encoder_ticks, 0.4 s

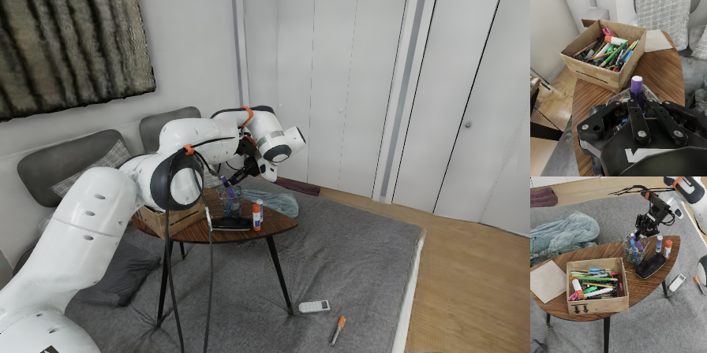R joints -4 46 -14 -62 56 77 65, 696 62 148, -15 78 -60, 99 16 -5, 11. Camera -95 -448 597, 83 37 -41, 40 -92 -1
2005,2570,1884,1348,2686,2929,2793,11

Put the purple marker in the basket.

2025,2554,1875,1291,2670,2977,2746,0
